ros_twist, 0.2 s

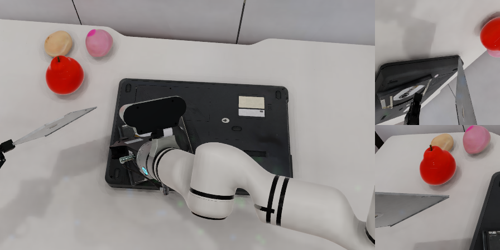R 379 160 78, 43 50 -75, 44 -85 -31, 0. L 317 327 191, 65 -66 -38, 76 52 40, 2. Camera 109 16 782, 41 3 -91, 7 -100 0

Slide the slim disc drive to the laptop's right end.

right_twist: {linear: {x: -0.049, y: 0.043, z: -0.053}, angular: {x: 0.16, y: 0.29, z: -0.54}}
right_gripper: {position: 0.000}
left_twist: {linear: {x: -0.002, y: 0.003, z: -0.002}, angular: {x: -0.78, y: 0.80, z: 0.46}}
left_gripper: {position: 0.000}
